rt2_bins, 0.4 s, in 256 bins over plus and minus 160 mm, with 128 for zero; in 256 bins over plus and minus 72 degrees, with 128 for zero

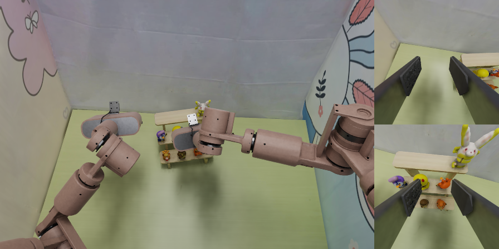R 571 -11 189, 62 14 -77, 26 -97 3, 51. L 570 214 254, 66 8 -75, 14 -99 1, 48. Camera 52 -15 1062, 52 2 -85, 3 -100 0

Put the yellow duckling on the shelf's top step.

0 122 147 118 133 121 136 100 134 147 134 128 131 131 105
